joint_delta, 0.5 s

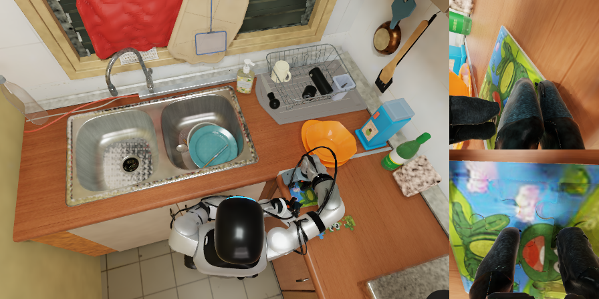R joints -95 -74 114 16 18 -3 72, 269 -275 16, -14 -5 -99, 96 24 -15, 29. L joints -56 -17 -79 21 17 25 -13, 188 -261 13, 22 -88 -43, -47 29 -84, 0. Camera -118 26 1010, 47 2 -88, 7 -100 2

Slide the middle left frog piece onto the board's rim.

R497485500478500506490499 L509510485511490518471500
